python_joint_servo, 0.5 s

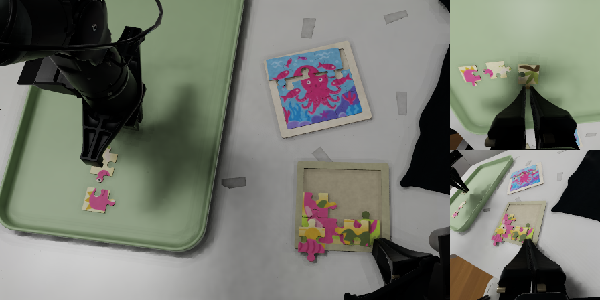R joints 87 126 -13 45 -64 41, 155 -68 15, 66 46 -59, 30 -88 -36, 0. L joints -15 109 -54 1 37 -95, 300 228 37, 1 1 -100, 98 -19 1, 6. Camera 1 0 709, 36 15 -92, 6 -99 -14
right.servo_j([1.514, 2.194, -0.219, 0.791, -1.115, 0.722])
right.gripper.move(0.000)
left.servo_j([-0.258, 1.908, -0.937, 0.019, 0.652, -1.664])
left.gripper.move(0.006)

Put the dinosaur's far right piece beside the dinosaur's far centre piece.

right.servo_j([1.504, 2.179, -0.224, 0.787, -1.078, 0.700])
left.servo_j([-0.243, 1.963, -0.925, 0.020, 0.589, -1.784])
left.gripper.move(0.002)
